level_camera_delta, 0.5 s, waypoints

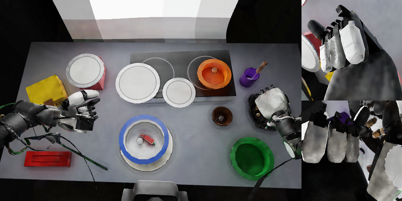R 433 851 291, -4 99 14, 33 14 -93, 26, tips 44 98 66, 46 45 72, 26 75 5, 39 74 -10, 51 73 -28. L -215 726 292, 58 16 80, -9 99 -13, 24, tips 19 -97 76, 19 -46 77, 18 -73 13, 35 -73 3, 51 -72 -7. Camera 870, -3 93 36, 100 4 0

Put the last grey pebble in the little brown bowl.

R498502499499499500489t500496499i500502499 L500500500500500500504t500501500i500499500m500500500
